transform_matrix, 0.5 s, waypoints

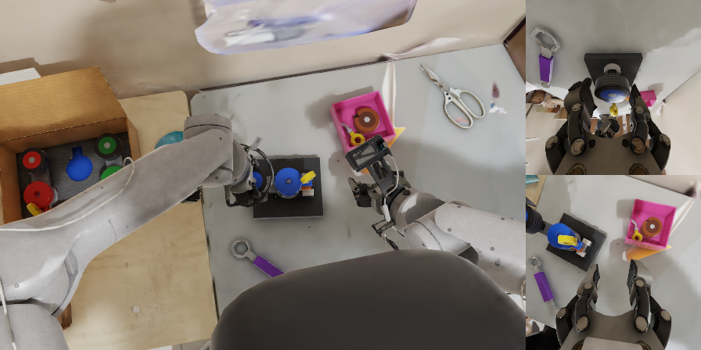R 381 -195 116, 61 26 -75, 37 -93 -2, 50. L 409 19 92, -3 -26 -96, 99 -11 0, 59. Camera 183 36 1088, 23 -4 -97, -16 -99 0
right matrix: 0.700 0.370 0.610 0.381 0.268 -0.929 0.256 -0.195 0.661 -0.016 -0.750 0.116; gripper: 0.050
left matrix: 0.108 0.994 -0.027 0.409 0.958 -0.112 -0.263 0.019 -0.265 0.002 -0.964 0.092; gripper: 0.059

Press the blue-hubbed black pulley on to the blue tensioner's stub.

right matrix: 0.701 0.370 0.610 0.381 0.268 -0.929 0.256 -0.195 0.662 -0.016 -0.750 0.116; gripper: 0.051
left matrix: 0.110 0.993 -0.030 0.408 0.959 -0.114 -0.261 0.020 -0.263 0.000 -0.965 0.079; gripper: 0.019
